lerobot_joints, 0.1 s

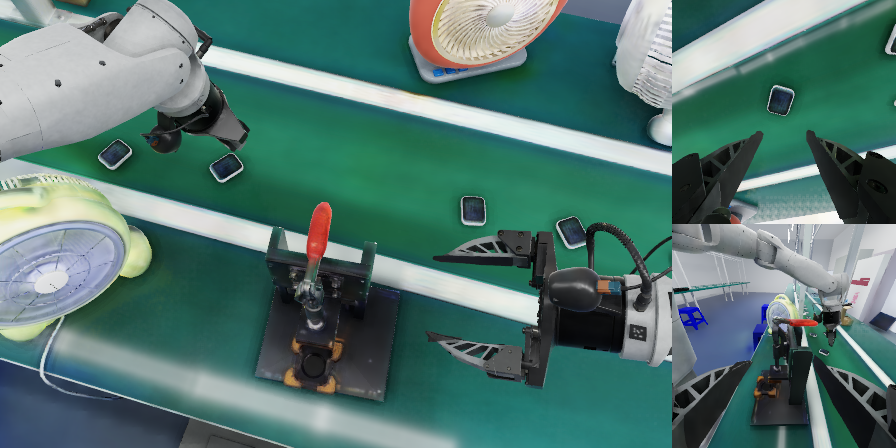R joints -88 -39 83 -118 34 19 74, 289 -52 267, -7 95 -31, 100 7 0, 82. L joints 6 -36 17 -77 83 -53 -4, 509 293 74, 22 -10 -97, 36 93 -1, 60. Camera 113 7 823, 37 10 -92, 27 -96 0
{"right_j1.pos": -87.9, "right_j2.pos": -38.9, "right_j3.pos": 82.6, "right_j4.pos": -117.6, "right_j5.pos": 34.0, "right_j6.pos": 18.5, "right_j7.pos": 73.5, "right_grip.pos": 100, "left_j1.pos": 6.4, "left_j2.pos": -36.3, "left_j3.pos": 17.2, "left_j4.pos": -77.4, "left_j5.pos": 83.2, "left_j6.pos": -53.3, "left_j7.pos": -4.4, "left_grip.pos": 73}

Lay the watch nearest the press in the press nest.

{"right_j1.pos": -87.8, "right_j2.pos": -39.1, "right_j3.pos": 82.4, "right_j4.pos": -117.6, "right_j5.pos": 34.0, "right_j6.pos": 18.5, "right_j7.pos": 73.5, "right_grip.pos": 100, "left_j1.pos": 4.5, "left_j2.pos": -38.6, "left_j3.pos": 27.3, "left_j4.pos": -73.9, "left_j5.pos": 106.0, "left_j6.pos": -45.3, "left_j7.pos": 20.1, "left_grip.pos": 71}
